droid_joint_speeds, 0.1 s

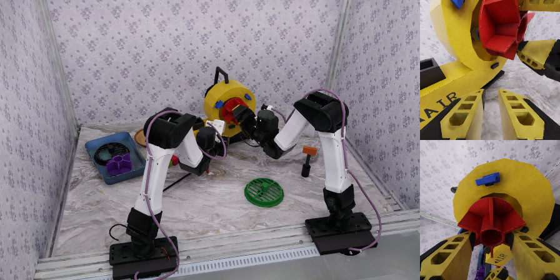R joints 31 109 43 67 14 63, 448 -76 184, 95 31 1, 15 -43 -89, 50. L joints -42 117 46 60 -9 -3, 414 -4 110, 85 -50 -18, -50 -86 1, 20. Camera -735 226 941, 80 -13 -58, -16 -99 0

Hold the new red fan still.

[0.00, 0.01, 0.02, 0.00, 0.00, -0.01, 0.91, 0.00, 0.00, 0.00, 0.00, 0.00, 0.00, 0.80]
